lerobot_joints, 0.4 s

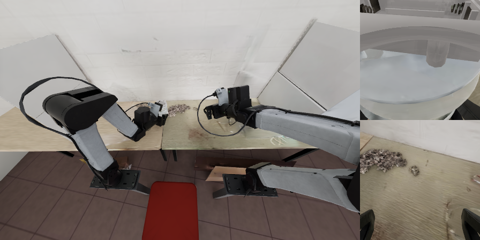R joints 20 70 37 -4 -3 -2, 338 -166 150, 73 33 -60, 41 -91 0, 98. L joints -25 106 23 60 -2 0, 371 133 60, 85 -37 -37, -40 -92 -1, 66. Camera -87 -13 569, 63 4 -78, 4 -100 -2
{"right_j1.pos": 20.2, "right_j2.pos": 70.4, "right_j3.pos": 37.5, "right_j4.pos": -4.1, "right_j5.pos": -3.1, "right_j6.pos": -2.4, "right_grip.pos": 99, "left_j1.pos": -24.9, "left_j2.pos": 105.5, "left_j3.pos": 23.2, "left_j4.pos": 60.4, "left_j5.pos": -1.8, "left_j6.pos": -0.2, "left_grip.pos": 67}

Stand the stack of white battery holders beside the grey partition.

{"right_j1.pos": 20.2, "right_j2.pos": 70.4, "right_j3.pos": 37.5, "right_j4.pos": -4.1, "right_j5.pos": -3.1, "right_j6.pos": -2.4, "right_grip.pos": 100, "left_j1.pos": -16.6, "left_j2.pos": 103.9, "left_j3.pos": 20.8, "left_j4.pos": 62.2, "left_j5.pos": -2.7, "left_j6.pos": -0.7, "left_grip.pos": 51}
